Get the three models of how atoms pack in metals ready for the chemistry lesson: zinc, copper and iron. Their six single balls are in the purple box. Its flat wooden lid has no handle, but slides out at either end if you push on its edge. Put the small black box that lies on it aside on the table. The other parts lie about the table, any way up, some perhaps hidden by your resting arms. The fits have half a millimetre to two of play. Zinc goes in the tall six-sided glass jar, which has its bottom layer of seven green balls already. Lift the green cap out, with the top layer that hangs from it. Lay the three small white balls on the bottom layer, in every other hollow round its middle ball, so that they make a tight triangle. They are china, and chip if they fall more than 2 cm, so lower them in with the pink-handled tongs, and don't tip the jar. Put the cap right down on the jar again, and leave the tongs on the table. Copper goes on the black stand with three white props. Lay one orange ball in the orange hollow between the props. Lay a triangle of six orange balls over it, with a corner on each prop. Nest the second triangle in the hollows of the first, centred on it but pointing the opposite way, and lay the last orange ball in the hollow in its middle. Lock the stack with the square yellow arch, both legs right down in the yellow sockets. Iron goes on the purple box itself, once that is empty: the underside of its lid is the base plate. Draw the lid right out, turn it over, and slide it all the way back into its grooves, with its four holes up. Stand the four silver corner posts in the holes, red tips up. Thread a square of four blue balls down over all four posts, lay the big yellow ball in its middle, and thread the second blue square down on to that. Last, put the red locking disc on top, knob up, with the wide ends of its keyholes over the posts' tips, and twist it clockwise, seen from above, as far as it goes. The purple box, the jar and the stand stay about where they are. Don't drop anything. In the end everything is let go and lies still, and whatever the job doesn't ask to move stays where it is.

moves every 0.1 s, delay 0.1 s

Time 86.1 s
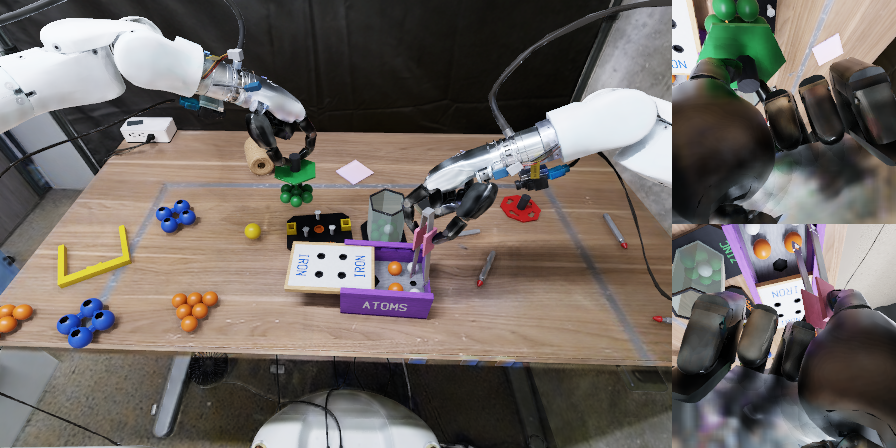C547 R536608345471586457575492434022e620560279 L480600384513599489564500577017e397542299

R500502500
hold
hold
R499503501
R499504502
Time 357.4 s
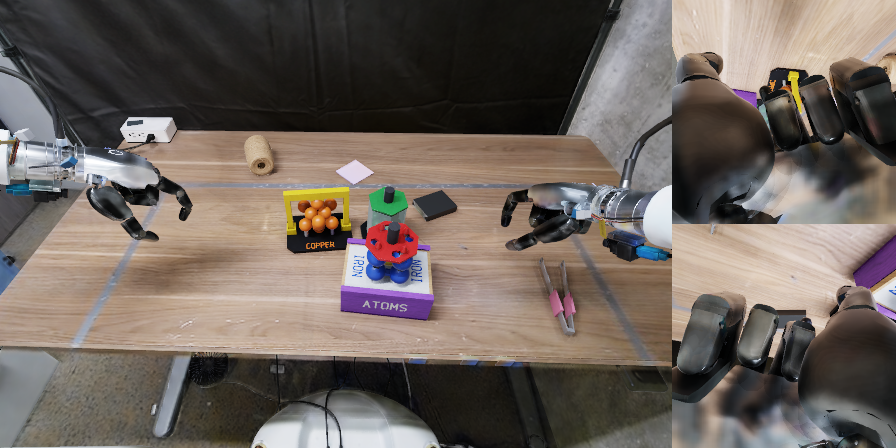C547 R576617353466594507481501402039e620574228 L426612354529594480557500582047e385559268

hold
hold
hold
hold
hold
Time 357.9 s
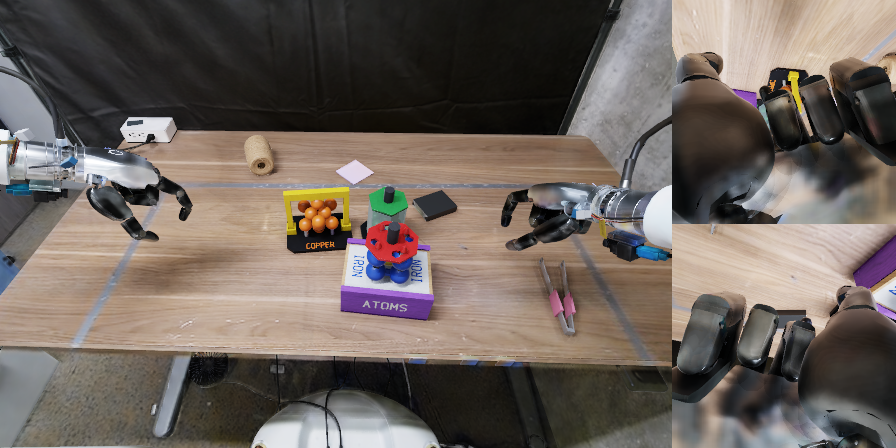C547 R576617353466594507481501402039e620574228 L426612354529594480557500582047e385559268

done
